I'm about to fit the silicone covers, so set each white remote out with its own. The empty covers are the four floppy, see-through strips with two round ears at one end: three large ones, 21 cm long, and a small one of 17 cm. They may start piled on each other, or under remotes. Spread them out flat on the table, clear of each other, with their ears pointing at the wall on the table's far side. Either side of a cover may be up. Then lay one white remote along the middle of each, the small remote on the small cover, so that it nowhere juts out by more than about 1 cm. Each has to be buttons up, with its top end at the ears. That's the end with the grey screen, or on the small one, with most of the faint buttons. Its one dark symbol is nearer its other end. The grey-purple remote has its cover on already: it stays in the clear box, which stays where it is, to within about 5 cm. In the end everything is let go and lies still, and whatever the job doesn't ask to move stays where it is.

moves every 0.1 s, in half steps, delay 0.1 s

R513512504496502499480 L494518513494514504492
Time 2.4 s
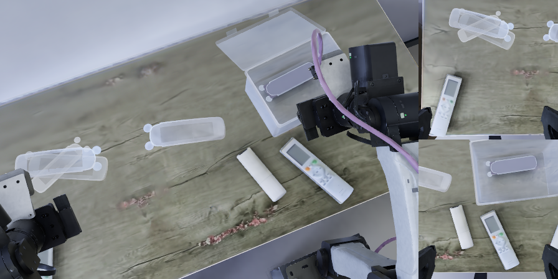C573 R553685322483589542593500537090 L427685271485589543592498538090

R524526510493506496480 L487536527488528511492
R543546516485510493490 L479552537482540515495
R556560523480510489500 L477558543480546516500
R545548517484508491500 L483538532487538515500
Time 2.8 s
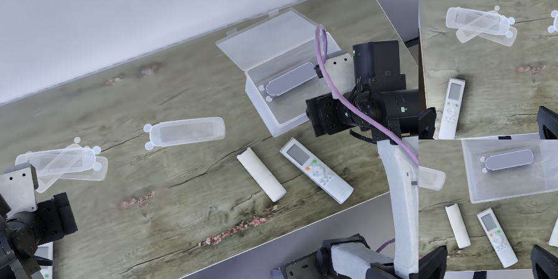C573 R557689323486591539594501533070 L425691274487591539596502527082

R545548517486506491500 L485534533489538513500
R547550516484506491500 L485536533489542515500
R544544514485506493500 L487534527488536511500
R547552516482506492500 L485540531485538512500
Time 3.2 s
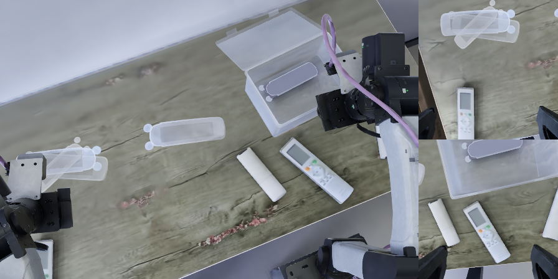C573 R564696327492594532596499527070 L422697279488593534599509509082

R552554515482506492500 L485542533485542512500
R545546511484506492500 L489532528490536511500
R549552512481506494500 L485534531490540511500
R551556513479506493500 L484532535490542511500
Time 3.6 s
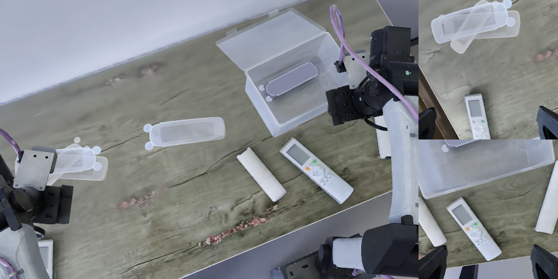C573 R572704330496597524597498523070 L420704283490595529599513491082

R545546511483506494500 L487528532491536509500
R549550512480506496500 L486532535491540509500
R551550513480506496500 L484532537491544509500
R545542511482506496500 L485522531493538508500
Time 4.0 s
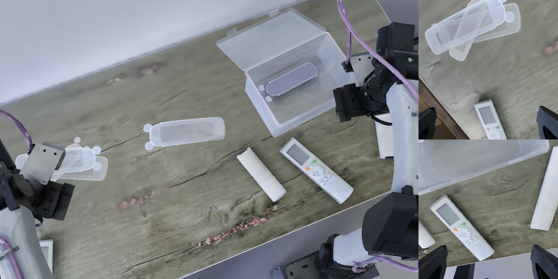C573 R579712333499599515598498518070 L418710288492597524595515472082

R548542514483506494500 L485530533491540508500
R551540517483506494500 L487532534489544507500
R546532515485504495500 L490526530491538508500
R551540513482506498500 L489532532489540507500
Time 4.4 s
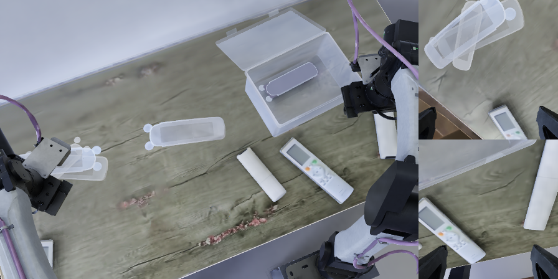C573 R586720336502600506599498514070 L415716293493598520588516454082

R553544511480506497500 L487536532487544506500
R546534509482504498500 L488528530491538503500
R549542506477506499500 L489534528489540503500
R549546506475506500500 L491538528487544502500
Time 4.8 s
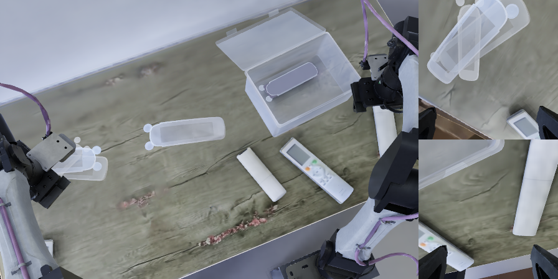C573 R594728340503600499600497509070 L412722298494598516577515438082

R542538501478504501500 L492530523489538503500
R546544496474506502500 L494538523485542501500
R548544495472506501500 L494544525483548501500
R550546502472506501500 L489548534483554501500
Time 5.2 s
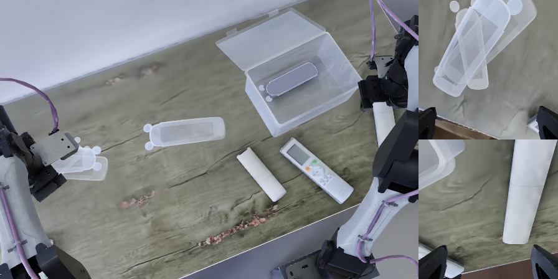C573 R601735344503600491600498505070 L409727303494599513564514425082

R546550494470506503500 L489558532480558497500
R535540484471504505500 L494556525478556497500
R525526481475502506500 L496548520480552496500
R518514477479500506500 L501538509482544496500
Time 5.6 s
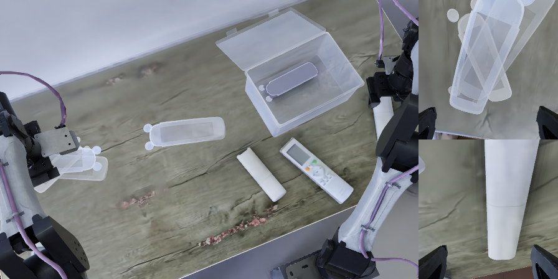C573 R609743348503598483600498501070 L405736311495600508543510410082

R511508474481500506500 L505532504483538494500
R507506473482500504500 L506528500485530493500
R504506474484498505500 L508526501485526493500
R502508475484498505500 L510526495485520493500
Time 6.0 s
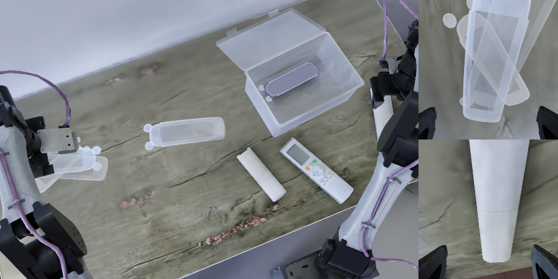C573 R612745349502598480600498500070 L403740314495600505527506404082

R502508475485498506500 L511524493485518493500
R504506476485500506500 L511522493487516494500
R504506476485500506500 L511522493487516494500
R503506478486500504500 L511522493488514492500
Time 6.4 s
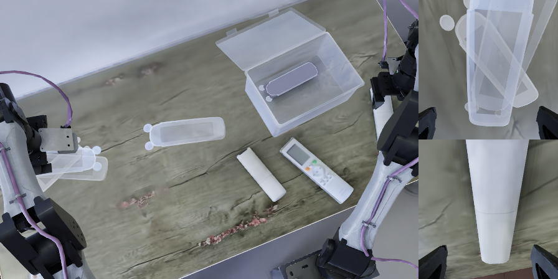C573 R612746349502598479600498500070 L402742316496600503520504402082

R500506475486498504500 L514518490488512492500
R498504474486498504500 L517514487488508492500
R496502473485498506500 L518512483490506492500
R496504475485498506500 L518510485490504492500
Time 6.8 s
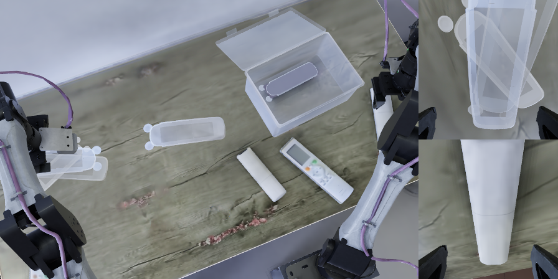C573 R613746349502598478600498500070 L402744317496600502516503401082

R496504475487498506500 L515510486490502492500
R497502478488500504500 L515510486492502493500
R499500483492500504500 L515510488492502493500
R499500489 L512508489493502496500
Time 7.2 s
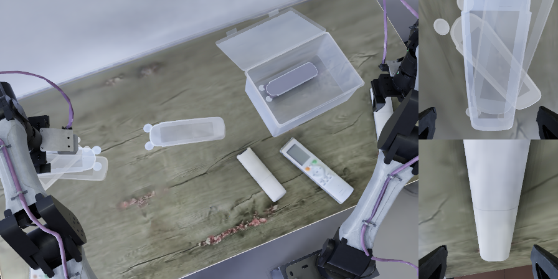C573 R613747347500597474600500501070 L402744316497600500515501401082

R499500496 L509508492
L505504497
hold
hold
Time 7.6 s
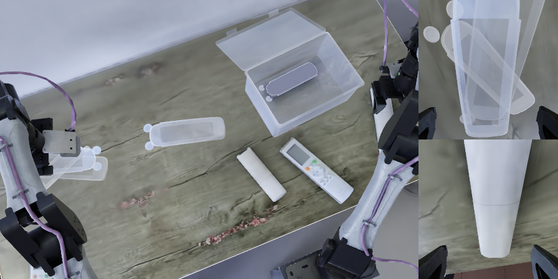C573 R613746346500596473600501501070 L404745315499600497514497401082

L499498504
L499498504
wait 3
L505520504
L509536505502502501500
L513548504
L510532508
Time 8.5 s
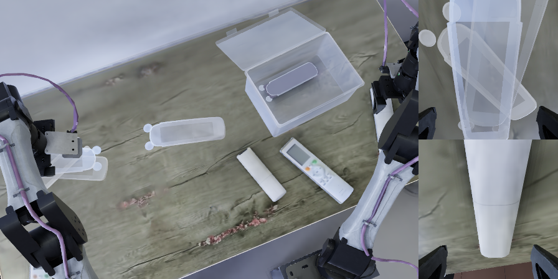C573 R613746346500596473600501501070 L405749314500600496513496401082

L502516513508500503500
L496512513509500503500
L496516505506498502500
L499514504
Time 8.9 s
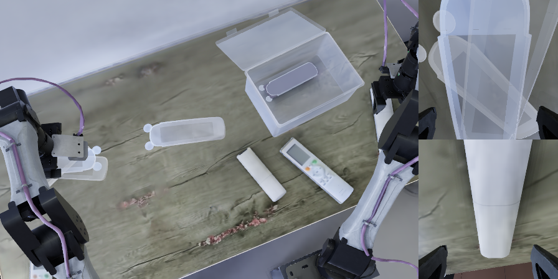C573 R613747346500596473600501501070 L406754315500600496512496401082

L498510506
L499512504
L499514502
L499514502
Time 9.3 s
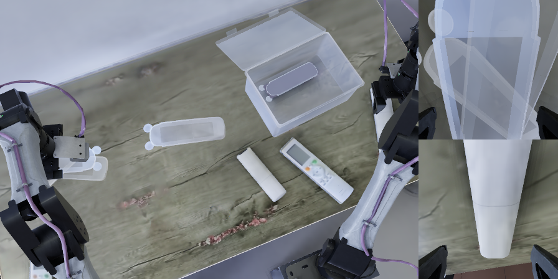C573 R613747346500596473600501501070 L406756315499600497512497401082

L499508502
L499504502
hold
L503504499
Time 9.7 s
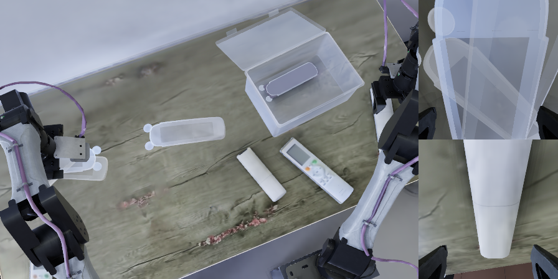C573 R613747346500596473600501501070 L405757316499600498512498401082

L503504499
L503504497
L503502499
hold
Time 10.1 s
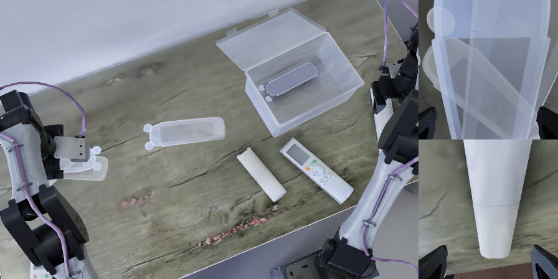C573 R613747346500596473600501501070 L405758316498600498512498401082

hold
hold
R504514514 L503498499501500498495
R510532528500498500500 L503498499501500498495
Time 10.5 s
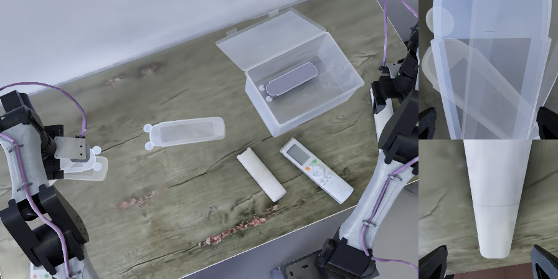C573 R613747346500596473600501501070 L405758316498600498513498401082

R512546534 L502498501501500498494
R510556527 L501496503503500499494
R504552512497498501500 L501496503503500499494
R504546514 L500496506504500499494
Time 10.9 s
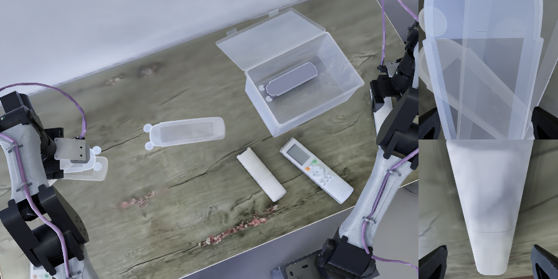C573 R614753349499596472600501501070 L406758315499600497513497401073

R504540514 L501498509504500499494
R502544507 L501496509504500499494
R499546502 L501496511506500500494
R500546500 L500496513506500500494
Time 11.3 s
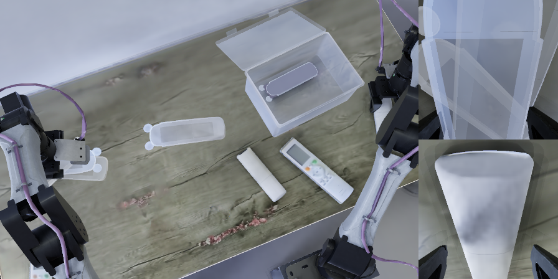C573 R615757350500596474600500501070 L406758314499600495513496401065

R501534503 L499496515506500500494
R499526502 L499496515506500500494
R499518502 L499496515506500500495
R499518502 L499496516506500500507
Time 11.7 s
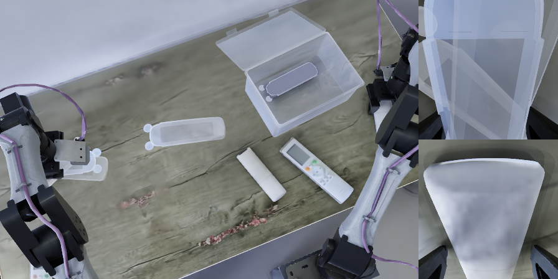C573 R615760350500596474600500501070 L406758313499600495513495401062

R499518502 L501468517506500500500
R499518502 L501438517508500501500
R499518502 L507420511506486502500
R499518502 L515412494502474501500
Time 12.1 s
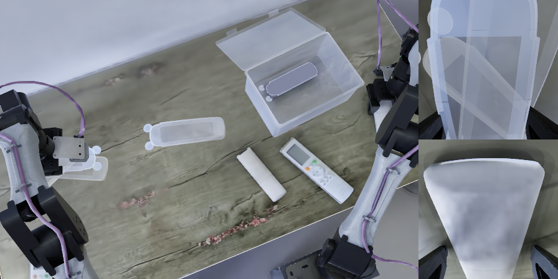C573 R615760350500596474600500501070 L406755316500600498513499401062

R499518502 L530418478497460501500
R499518502 L539418473499452502500
R499518502 L547428467501446504500
R499518502 L552444465499442502500
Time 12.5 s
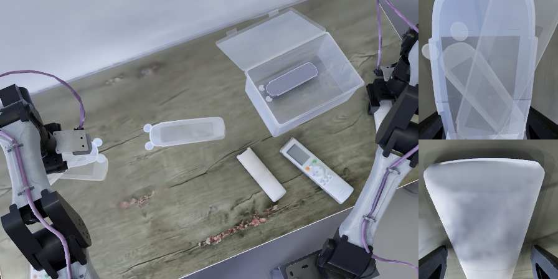C573 R615760350500596474600500501070 L410748314501600498530498405062

R499518502 L549460468501440504500
R499518502 L544468475503440505500
R499518502 L544472477504440506500
R499518502 L542470480506440508500
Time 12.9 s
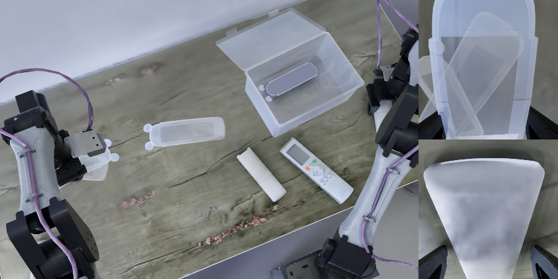C573 R615760350500596474600500501070 L420746308502600495554494416062

R499518502 L542470482508440509500
R499518502 L541470484508438509500
R501518503 L541472484508438507500
R499518502 L539474484506438506500
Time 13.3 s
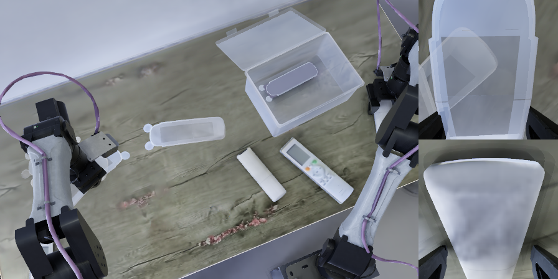C573 R615760350500596474600500501070 L429746304502600495575495434062

R499518502 L542474482506438506500
R499518502 L542474482506438506500
R499518502 L544474481506438508500
R499518502 L542476480506438508500
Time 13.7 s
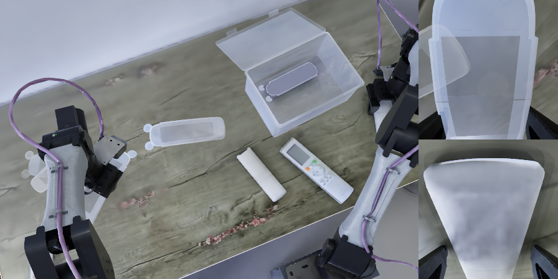C573 R615760350500596474600500501070 L438746299503600495590495457062

R499518502 L542478480506438508500
R499518502 L540478480506438506500
R499518502 L540482482506438506500
R499518502 L540484482506438506500
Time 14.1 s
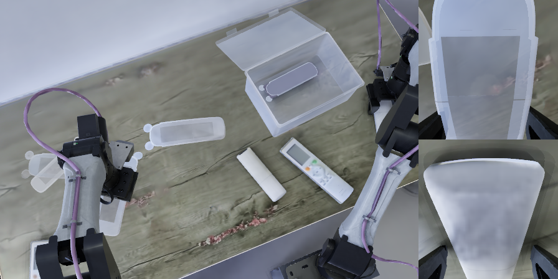C573 R615760350500596474600500501070 L447746295503600495598497483062

R499518502 L539492484506438508500
R499518502 L537498485506438508500
R499518502 L529512489506438508500
R499518502 L519520494508438507500
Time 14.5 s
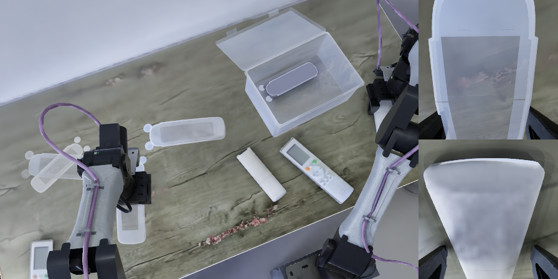C573 R615760350500596474600500501070 L455748291503600495599498510062

R499518502 L506510502508452507500
R499518502 L494510511510466508500
R499518502 L490508518510478508500
R499518502 L489514513508484507500
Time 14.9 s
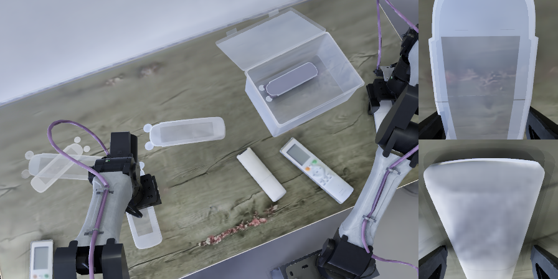C573 R615760350500596474600500501070 L458753289503600496595498531062

R499518502 L489516509504490508500
R499518502 L490518505502492507500
R499518502 L491518503500494506500
R499518502 L489520501500494506500
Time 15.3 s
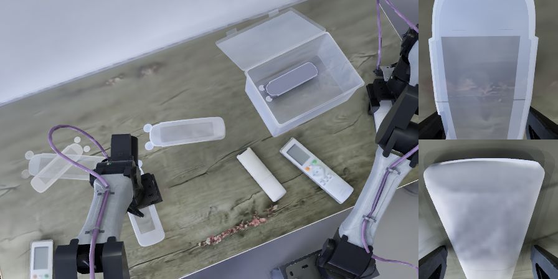C573 R615760350500596474600500501070 L458756290503600499593498536062

R499518502 L489520501500494506500
R499518502 L491518501500496506500
R499518502 L489512501500496506500
R499518502 L489508501498498506500
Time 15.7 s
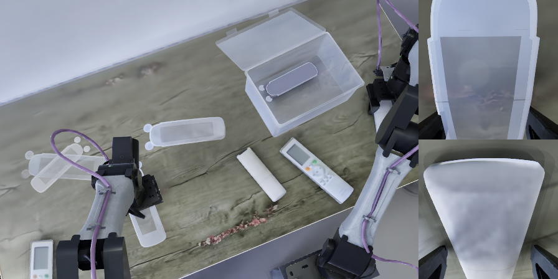C573 R615760350500596474600500501070 L458759290503600500593497538062

R499518502 L489504501498498506500
R499518502 L489502501497498508500
R499518502 L489500501497498508500
R499518502 L489500501497498508500
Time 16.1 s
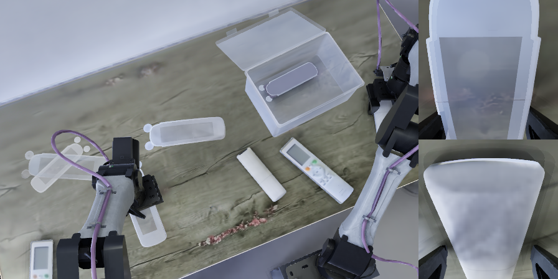C573 R615760350500596473600500501070 L458759290503600500592497538062

R499518502 L489500501498500506500
R499518502 L491498501
R499518502 L493496502
R499518502 L493496502
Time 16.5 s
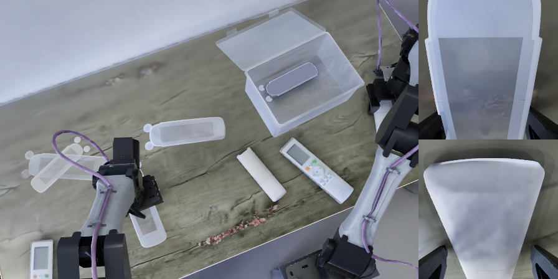C573 R615760350500596473600500501070 L458760290502600499592498539062

R499518502 L496496501
R499518502
R499518502
R499518502
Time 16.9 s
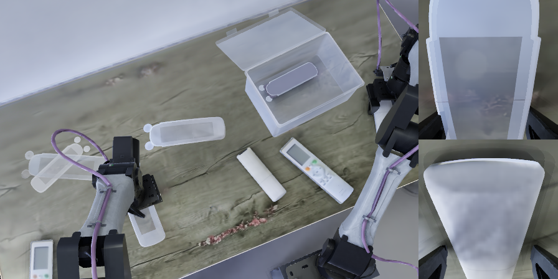C573 R615760350500596473600500501070 L457759290501600499592500539062

R499518502
R499510502498498499495 L500480500500500500522
R499504502498498499495 L500462500500500500522
R499504502498498499494 L504442501500496494513
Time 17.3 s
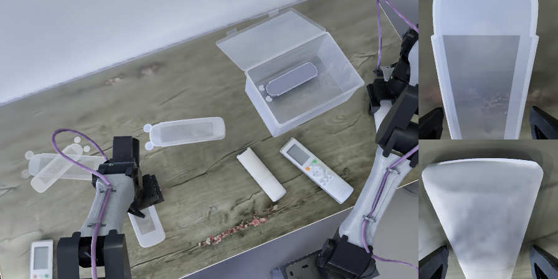C573 R615760350500596473600500501067 L457759290501600498592500539077

R499504502497498501494 L506430500500494487500
R499504502497498501494 L513430498497488478500
R497504501497498501494 L518436496496484469500
R498504499497498501494 L524448491491480463500
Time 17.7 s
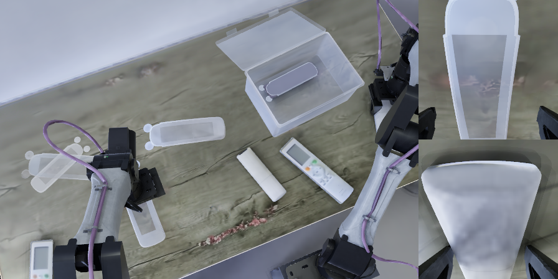C573 R615760351501596473600500501059 L457751292505600497591497541083

R498504499499498502494 L530454487490478461500
R498504499499498502494 L538456487488476460500
R496504499500500500494 L540460488487476458500
R498504499498500499494 L541464490485476457500
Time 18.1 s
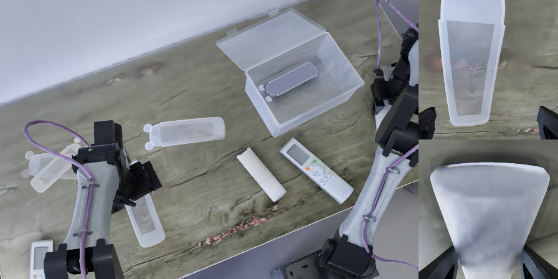C573 R615760351501596473600500502051 L460744292520598495586485549083

R498504499500500500495 L541468490482476458500
R498504499500500500495 L544470489482476458500
R498504499500500500507 L546470490480474458500
R498474499 L545468492480474458500
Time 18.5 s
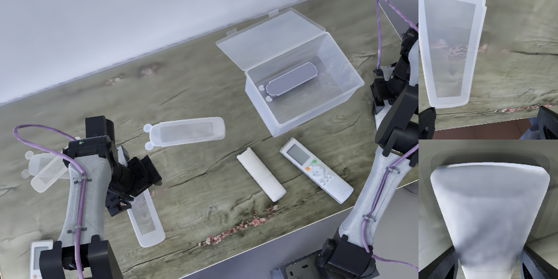C573 R615760351501596473600500502051 L464740292536593492577475558083

R498444499 L544468494480474458500
R498444499 L536474493485480468500
R486422491511496506500 L534474492487480470500
R473408480518492510500 L531474496487480470500
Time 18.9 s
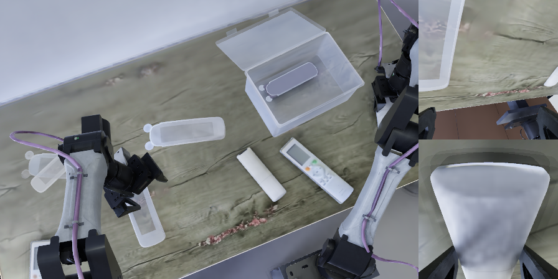C573 R615758351501596473600500502051 L468737291550586490568469567083

R469392479526488511500 L530474499487480470500
R468370494541486509500 L530474499485480468500
R463370498549486510500 L532472498484480467500
R461392496545486511500 L530474497485480470500
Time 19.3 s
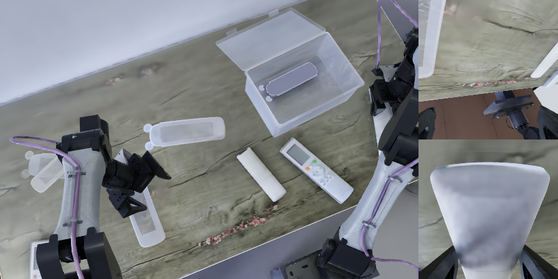C573 R610751346496597477600506507051 L471734291558581490561466572083

R454404493544484513500 L530472497484480467500
R450412492546482513500 L530470497484478467500
R452418492542484514500 L528472499485480470500
R446414492546482515500 L530470499483478469500
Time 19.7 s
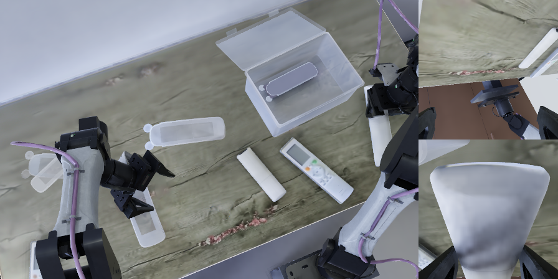C573 R602740341488599493598513517051 L474732291568573490551464578083

R439414492547482516500 L532468500482478467500
R442424489542482514500 L528470499483480469500
R436426489544480514500 L530470499482478467500
R430432487547478518500 L529466501480478466500
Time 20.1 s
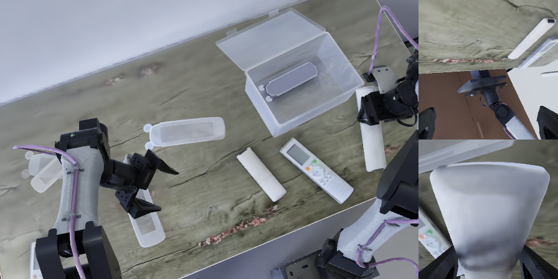C573 R595733336482598505595517525051 L477729291574566491543464583083

R437440486541480516500 L527470501481478468500
R433440486545478517500 L528470499479478468500
R428442489549476518500 L530468499480478466500
R434448489542480518500 L527472496479480468500
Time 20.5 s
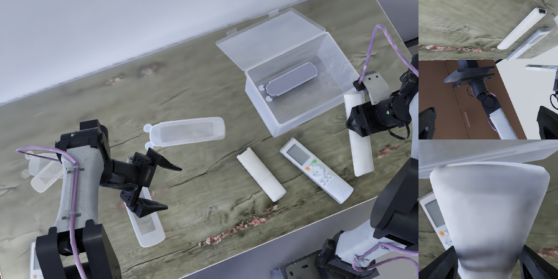C573 R584729331472594517590520538051 L481726292582557493532464588083

R429444487544478519500 L529472495478478465500
R426446488546476520500 L531470496476478465500
R434450489541478518500 L528472497477480467500
R429446485542476520500 L530470499478478465500
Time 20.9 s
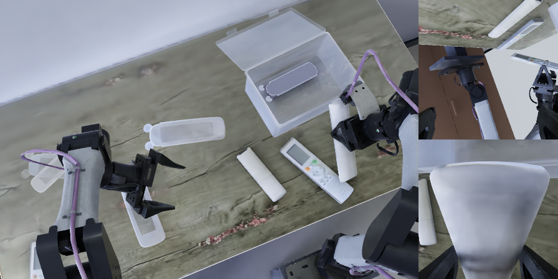C573 R574727325462589526584522549051 L484724292588548496522467592083

R424446481545474523500 L532470498476478465500
R434452482540476520500 L528474497479480468500
R429448480542474520500 L530470504481480468500
R424446481545472523500 L534466505482480467500
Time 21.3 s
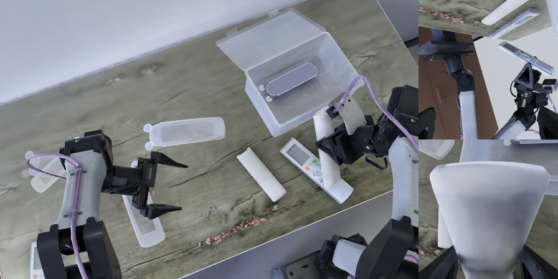C573 R565725320451581531576522561051 L486722292593538499512473596083

R432452482539476521500 L532468504485482470500
R429448479541474524500 L537466504489486475500
R425446479542472525500 L540464505496488482500
R434452482539474521500 L536464506499490485500
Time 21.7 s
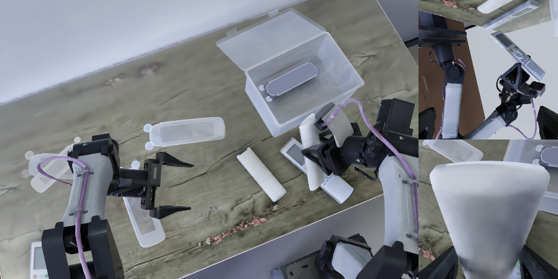C573 R555723315441573534566521572051 L491722292595530501505480598083

R429448479541472524500 L534464505501492485500
R427446478542470527500 L531472508501492485500
R437450479537476523500 L526478504498492487500
R432446475540474526500 L518476502500494487500
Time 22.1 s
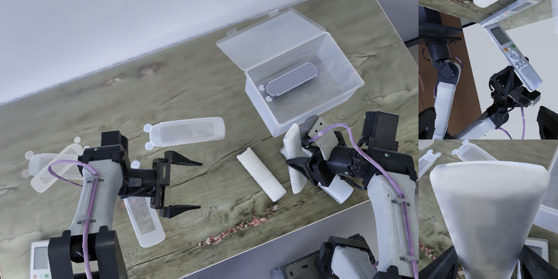C573 R545722309430564533554517582051 L496721292596529503503481598083

R428444474541472528500 L509472503502494488500
R437448479536474525500 L506472502502496488500
R435442479535474527500 L507472498502496488500
R430438477537472529500 L508470496502496488500
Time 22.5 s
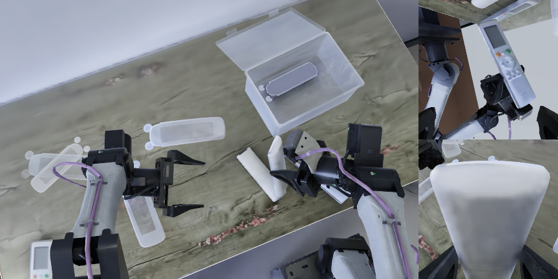C573 R536720304421554530541511590051 L497721293596529504502481598083

R441444476534476526500 L506474496501498490500
R437438475535474528500 L504482499501498492500
R435434474536470531500 L503492499
R444438479534474526500
